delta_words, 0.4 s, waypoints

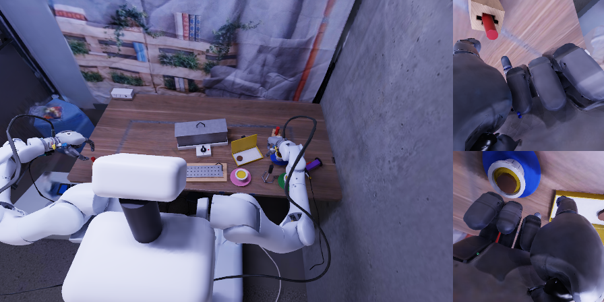R 227 1024 767, -9 100 3, -29 0 -96, 40, tips -53 -139 241, -48 -187 240, -19 -135 144, 4 -133 147, 21 -137 140. L -682 931 686, -8 100 5, 17 -3 98, 39, tips -83 142 217, -83 191 217, -35 142 114, -14 141 109, 7 145 107. Camera 1100, 0 80 60, 100 0 0

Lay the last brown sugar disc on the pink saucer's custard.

R left 152 down 28 near 13 tipaway 1 ccw 10 tipleft 5 open 3i500501500 L tipaway 0 open 1t500500500i500499500m500500500
